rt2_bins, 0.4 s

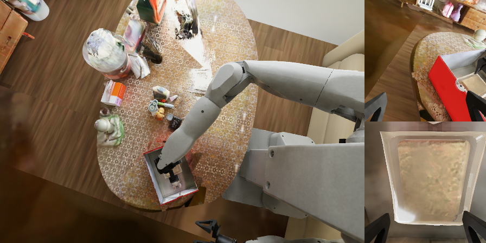R 539 62 44, -2 -1 -100, 84 55 -2, 82. L 349 324 185, 94 -3 -35, 8 -95 29, 89. Camera 482 -10 980, 3 -16 -99, -98 -20 0

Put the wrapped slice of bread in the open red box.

0 135 117 188 128 128 128 20 128 128 128 128 128 128 2
